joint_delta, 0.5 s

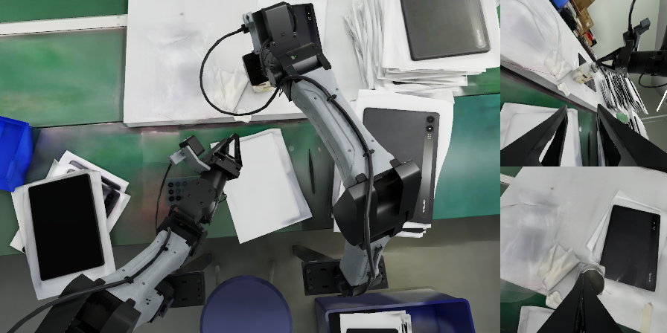R joints 19 121 109 -42 0 0, 522 -52 153, 56 19 -80, 32 -95 0, 0. L joints -35 85 21 51 -12 -60, 339 33 125, 89 -38 -23, -4 -58 82, 42. Camera 145 1 766, 20 -2 -98, -8 -100 0

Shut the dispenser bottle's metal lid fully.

R489476448532498497500 L500500500500500500499
